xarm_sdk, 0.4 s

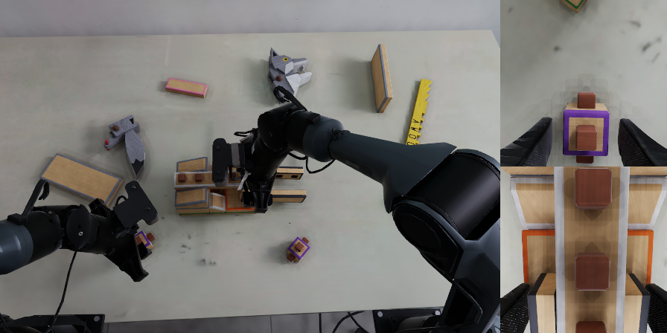R 291 -19 51, 0 21 -98, 100 2 0, 79. L 179 193 36, 15 -21 -97, -81 -58 0, 50. Camera 4 0 717, 44 -3 -90, -2 -100 2
right.set_servo_cartesian([290.7, -19.0, 51.1, 179.8, -12.4, 91.1])
right.set_gripper_position(676)
left.set_servo_cartesian([178.5, 193.4, 35.7, -179.9, -14.8, -54.2])
left.set_gripper_position(428)

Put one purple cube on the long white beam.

right.set_servo_cartesian([291.4, -18.5, 51.6, 179.7, -12.4, 91.1])
right.set_gripper_position(694)
left.set_servo_cartesian([179.6, 192.0, 27.5, -179.8, -14.8, -54.4])
left.set_gripper_position(404)
